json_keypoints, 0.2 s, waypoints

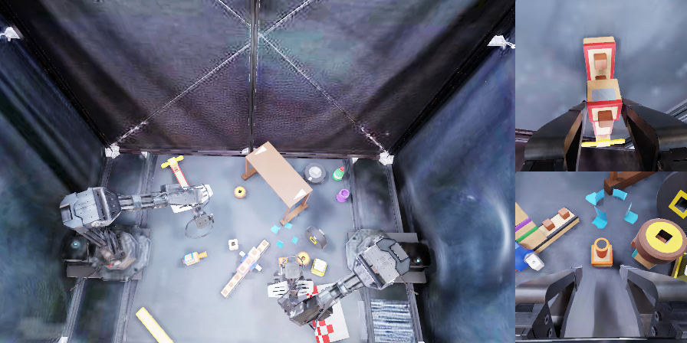R -60 -132 46, 71 8 -70, 10 -100 -1, 44. L 203 228 60, 30 19 -94, -50 87 1, 31. Camera -228 6 1245, 42 -3 -91, 1 -100 3
{"right": {"points": [-144.8, -141.4, 130.6, -63.1, -100.5, 46.4, -56.8, -164.3, 46.0]}, "left": {"points": [167.4, 205.7, 172.6, 190.6, 250.1, 60.7, 216.0, 206.3, 60.0]}}

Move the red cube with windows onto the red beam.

{"right": {"points": [-144.8, -141.4, 130.6, -63.1, -100.8, 46.4, -56.7, -164.1, 46.1]}, "left": {"points": [170.7, 207.0, 168.6, 196.9, 246.0, 56.6, 216.1, 213.2, 56.1]}}
